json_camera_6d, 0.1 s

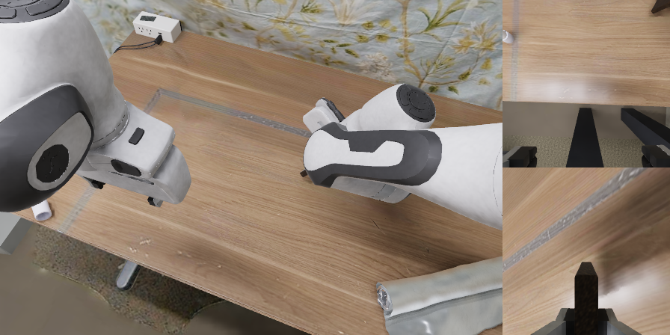R 167 -22 809, -28 27 92, 61 79 -4, 8. L -176 30 519, 0 56 83, 95 26 -18, 78. Camera 773, 0 -54 -84
{"right": {"position": [0.167, -0.022, 0.809], "rotation": [0.741, -0.551, 0.385, 0.610, 0.791, -0.042], "gripper": 0.008}, "left": {"position": [-0.176, 0.030, 0.519], "rotation": [0.316, -0.787, 0.529, 0.949, 0.260, -0.181], "gripper": 0.078}}

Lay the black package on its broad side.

{"right": {"position": [0.133, -0.004, 0.817], "rotation": [0.641, -0.644, 0.417, 0.649, 0.745, 0.153], "gripper": 0.002}, "left": {"position": [-0.176, 0.031, 0.519], "rotation": [0.316, -0.787, 0.529, 0.949, 0.260, -0.181], "gripper": 0.078}}
